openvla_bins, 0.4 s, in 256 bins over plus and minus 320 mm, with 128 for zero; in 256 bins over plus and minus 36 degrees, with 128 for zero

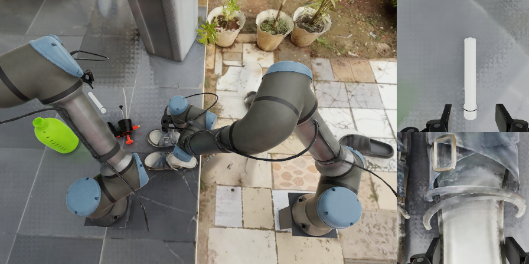R -65 24 1197, 3 42 91, 1 -91 42, 73. L -572 -217 1214, 4 43 90, 76 -60 25, 51. Camera 1269, -3 -42 -91

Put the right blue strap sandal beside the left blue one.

128 130 132 128 128 128 97 128 128 128 128 128 128 148
